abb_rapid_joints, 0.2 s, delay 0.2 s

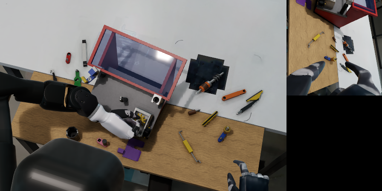R joints 19 -62 -5 -48 -11 23 -8, 321 -296 219, 63 50 -60, 71 -5 70, 36, tips 2 87 169, 1 142 182, -12 97 120, -32 101 120, -51 103 119. L joints -83 44 -100 -9 108 0 29, 411 3 132, 75 -55 -37, -66 -65 -38, 6, tips -13 114 154, -13 150 159, 5 116 106, 20 117 104, 41 119 105. Camera -16 -147 1315, 39 13 -91, 31 -95 0
T_ROB_R: MoveAbsJ [18.9,-62.4,-4.8,-47.5,-10.8,23.3,-8.0], vmax, fine, tool0;
T_ROB_R: g_MoveTo 35.5;
T_ROB_R: Set_thumb [2.2,87.4,168.8];
T_ROB_R: Set_index [1.1,142.0,182.1];
T_ROB_R: Set_middle [-12.0,96.7,120.1];
T_ROB_R: Set_ring [-32.1,100.7,119.6];
T_ROB_R: Set_little [-50.7,103.5,118.7];
T_ROB_L: MoveAbsJ [-82.9,43.9,-99.8,-9.1,107.8,-0.1,29.3], vmax, fine, tool0;
T_ROB_L: g_MoveTo 5.5;
T_ROB_L: Set_thumb [-12.9,114.2,153.8];
T_ROB_L: Set_index [-12.8,149.5,158.8];
T_ROB_L: Set_middle [4.7,115.9,106.3];
T_ROB_L: Set_ring [20.1,116.5,103.6];
T_ROB_L: Set_little [41.1,119.4,104.5];

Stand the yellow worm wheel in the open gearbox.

T_ROB_R: g_MoveTo 39.8;
T_ROB_R: Set_thumb [2.1,88.3,168.5];
T_ROB_R: Set_index [1.1,141.9,182.1];
T_ROB_L: MoveAbsJ [-82.2,43.2,-100.0,-7.7,108.4,0.2,29.8], vmax, fine, tool0;
T_ROB_L: g_MoveTo 0.0;
T_ROB_L: Set_thumb [-12.9,113.9,153.9];
T_ROB_L: Set_index [-12.8,149.7,158.8];
